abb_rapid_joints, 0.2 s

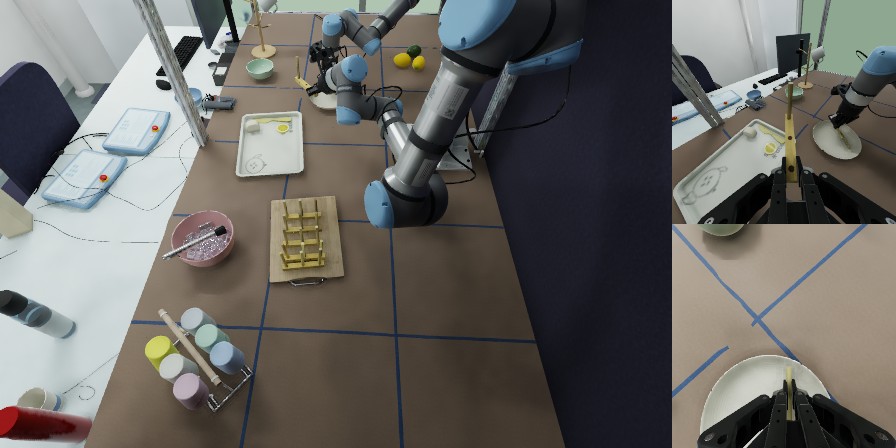R joints 40 -76 100 -78 108 102, 466 -367 38, 9 -9 -99, -69 -73 0, 9. L joints -29 -126 -99 -134 -88 -26, 493 -23 248, 49 -60 -64, -77 -63 0, 18. Camera 357 1109 1015, 3 -57 -82, -100 -4 -1
T_ROB_R: MoveAbsJ [39.7,-76.5,99.6,-77.8,108.1,102.1], vmax, fine, tool0;
T_ROB_R: g_MoveTo 8.5;
T_ROB_L: MoveAbsJ [-28.9,-126.3,-99.1,-133.8,-88.4,-26.4], vmax, fine, tool0;
T_ROB_L: g_MoveTo 17.8;

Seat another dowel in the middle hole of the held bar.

T_ROB_R: MoveAbsJ [40.5,-78.4,108.8,-81.6,105.5,98.6], vmax, fine, tool0;
T_ROB_R: g_MoveTo 0.0;
T_ROB_L: g_MoveTo 0.2;
